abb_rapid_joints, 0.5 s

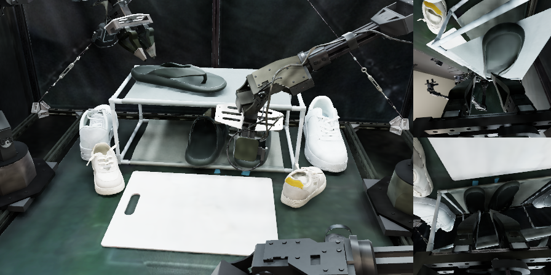R joints 2 6 20 -41 62 -67, 120 -85 118, 56 9 -82, -1 99 11, 23. L joints 60 5 -5 -37 91 -97, 265 175 269, -31 -52 -80, 91 -40 -9, 38. Camera -745 -72 582, 88 8 -48, 9 -100 1
T_ROB_R: MoveAbsJ [1.7,6.1,20.1,-40.9,62.4,-67.0], vmax, fine, tool0;
T_ROB_R: g_MoveTo 23.5;
T_ROB_L: MoveAbsJ [60.4,5.0,-5.2,-36.9,91.2,-97.0], vmax, fine, tool0;
T_ROB_L: g_MoveTo 38.1;

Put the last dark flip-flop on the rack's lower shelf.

T_ROB_R: g_MoveTo 23.9;
T_ROB_L: MoveAbsJ [61.8,4.8,7.8,-50.0,81.2,-87.3], vmax, fine, tool0;
T_ROB_L: g_MoveTo 38.3;
